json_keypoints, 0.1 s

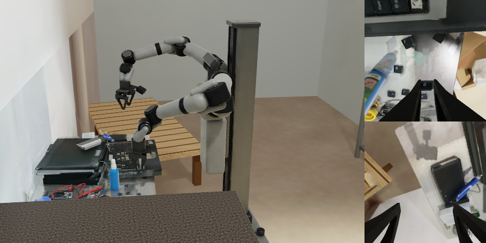R 428 -294 177, 0 0 -100, 42 91 0, 67. L 392 237 69, 0 0 -100, -100 4 0, 16. Base. Camera 453 1826 855, -14 -93 -34, -99 15 0
{"right": {"points": [427.8, -293.7, 297.4, 409.6, -333.6, 177.4, 445.9, -254.3, 177.3]}, "left": {"points": [391.8, 237.8, 189.0, 374.0, 238.0, 69.0, 410.2, 236.6, 69.1]}, "base": [0.0, 0.0, 0.000]}

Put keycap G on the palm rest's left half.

{"right": {"points": [427.8, -293.8, 297.4, 409.4, -334.0, 177.4, 446.2, -253.9, 177.3]}, "left": {"points": [382.8, 215.0, 193.3, 366.9, 214.8, 73.2, 399.4, 213.9, 73.3]}}
